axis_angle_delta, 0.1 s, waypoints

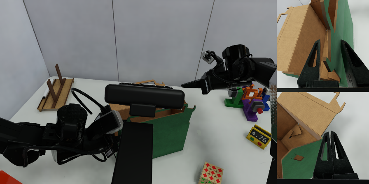R 383 -139 201, 22 88 -43, 90 -35 -27, 0. L 175 40 188, 65 -69 -32, -75 -52 -42, 29. Camera -154 -37 593, 77 10 -63, 13 -99 0

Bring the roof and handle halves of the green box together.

right position: -2.2 -3.9 0.1; rotation: 0.20 -0.97 0.13 9.1
left position: 0.8 1.4 -0.3; rotation: 0.51 -0.72 0.48 9.5; gripper: 3.0
